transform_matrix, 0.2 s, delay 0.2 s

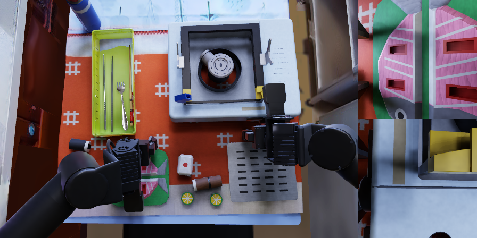R 346 -192 10, 21 1 -98, 5 -100 0, 59. L 322 140 12, 38 1 -92, -4 100 0, 60. Camera 230 11 843, 19 2 -98, 1 -100 -2
right matrix: 0.976 0.052 0.211 0.346 0.050 -0.999 0.013 -0.192 0.212 -0.003 -0.977 0.010; gripper: 0.059
left matrix: -0.922 -0.042 0.385 0.322 -0.040 0.999 0.012 0.140 -0.385 -0.004 -0.923 0.012; gripper: 0.060

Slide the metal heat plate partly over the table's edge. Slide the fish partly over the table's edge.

right matrix: 0.976 0.052 0.210 0.337 0.050 -0.999 0.015 -0.191 0.210 -0.004 -0.978 0.011; gripper: 0.060
left matrix: -0.924 -0.040 0.380 0.312 -0.038 0.999 0.015 0.141 -0.380 -0.001 -0.925 0.012
